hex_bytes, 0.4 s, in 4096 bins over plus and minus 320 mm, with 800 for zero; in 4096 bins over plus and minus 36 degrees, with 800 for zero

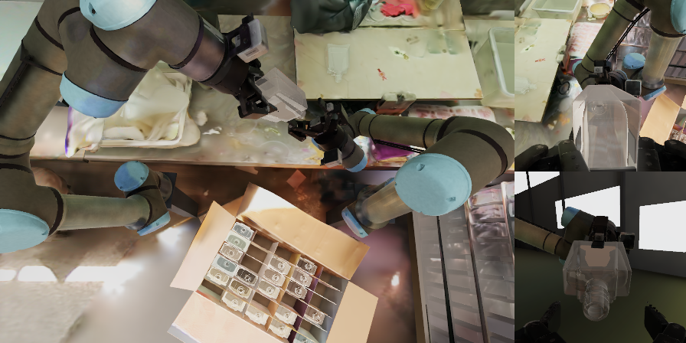R 107 525 322, -66 -73 17, 75 -66 5, 88. L 23 439 295, 57 81 13, 13 7 -99, 50. Camera 1063, 0 96 30, 100 0 0

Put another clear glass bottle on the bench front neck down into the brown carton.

79985783780080080000F7EC800774800800800E58
